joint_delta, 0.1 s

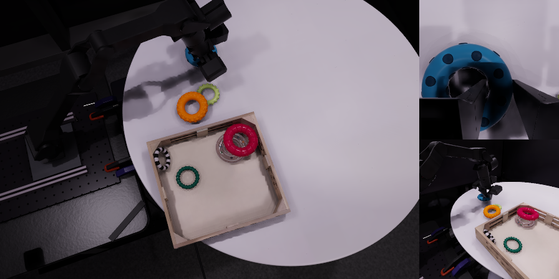R joints 10 134 127 -68 1 0, 508 82 28, 26 3 -97, 16 -99 2, 26. Camera 340 -409 899, 10 28 -95, 94 -33 0

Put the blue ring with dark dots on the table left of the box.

R501496482517504499496
